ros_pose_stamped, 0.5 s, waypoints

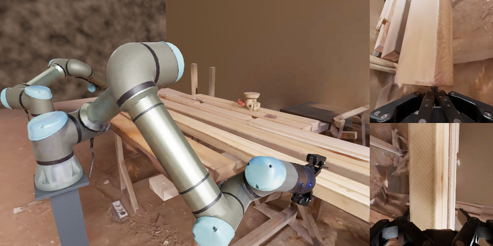R 644 -870 63, 92 -3 -40, 40 4 92, 88. L 655 901 -60, 63 -39 -67, -76 -10 -65, 0. Camera -16 -1124 463, 52 78 -34, 83 -56 0
right_pose: {position: {x: 0.6444, y: -0.8696, z: 0.0632}, orientation: {x: 0.586, y: 0.597, z: 0.373, w: 0.402}}
right_gripper: {position: 0.0876}
left_pose: {position: {x: 0.6548, y: 0.9005, z: -0.0596}, orientation: {x: -0.631, y: 0.662, z: -0.392, w: 0.102}}
left_gripper: {position: 0.0004}

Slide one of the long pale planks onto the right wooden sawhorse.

right_pose: {position: {x: 0.6421, y: -0.8918, z: 0.0678}, orientation: {x: 0.583, y: 0.597, z: 0.374, w: 0.405}}
right_gripper: {position: 0.0874}
left_pose: {position: {x: 0.6572, y: 0.8790, z: -0.0507}, orientation: {x: -0.628, y: 0.663, z: -0.394, w: 0.105}}
left_gripper: {position: 0.0000}
